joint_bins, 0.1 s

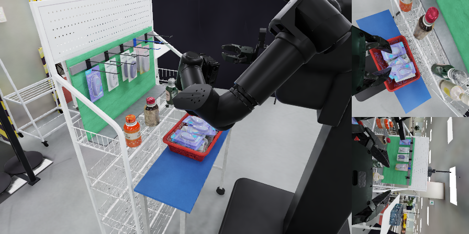R joints 57 -1 -7 -141 -3 -10 11, 340 -233 278, 99 15 7, 14 -99 9, 89. L joints -36 31 -58 -108 127 59 85, 348 32 74, 20 -15 -97, -47 -88 4, 54. Camera 50 872 618, 36 -76 -54, -91 -42 0

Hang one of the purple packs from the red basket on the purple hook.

128 128 128 128 128 128 128 255 120 130 117 127 131 119 127 156
